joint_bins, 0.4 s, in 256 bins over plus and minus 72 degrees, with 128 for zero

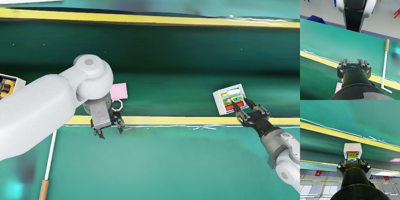R joints 6 16 -80 101 -95 10 -13, 532 -359 85, 67 18 -72, -27 96 -1, 43. L joints -20 -65 87 -69 -25 -34 78, 411 93 94, -47 -11 -88, -29 96 4, 54. Camera 430 12 868, 13 -6 -99, 0 -100 6

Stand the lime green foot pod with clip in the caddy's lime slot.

127 129 127 127 128 126 128 0 128 128 128 128 128 128 128 136
